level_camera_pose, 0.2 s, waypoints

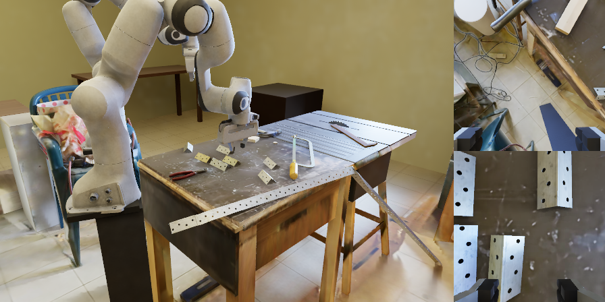R 44 457 1239, -3 100 1, 75 2 66, 47. L -180 231 1650, 0 100 0, 5 0 -100, 77. Camera 521, 0 36 93, 100 0 0
R511614560497600501575502566047 L455558663500600500505500400077

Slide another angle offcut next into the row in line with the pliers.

R511613556499600500576501565047 L455558663500600500505500400078
